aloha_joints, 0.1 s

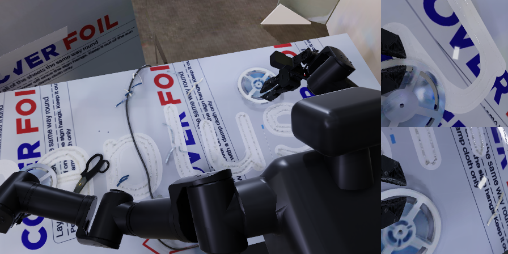R joints -27 -34 35 -111 18 60 72, 457 -128 65, 15 45 -88, 95 -31 1, 20. L joints -22 42 57 -56 -27 68 -37, 243 834 24, 30 37 -88, 78 -63 1, 13. Camera -60 288 1009, 42 -10 -90, -23 -97 0
[-0.386, 0.733, 0.998, -0.971, -0.471, 1.179, -0.654, 0.14, -0.476, -0.588, 0.610, -1.936, 0.315, 1.052, 1.254, 0.21]

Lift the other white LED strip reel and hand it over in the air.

[-0.383, 0.732, 0.993, -0.972, -0.473, 1.183, -0.657, 0.00, -0.475, -0.589, 0.610, -1.936, 0.315, 1.052, 1.254, 0.21]
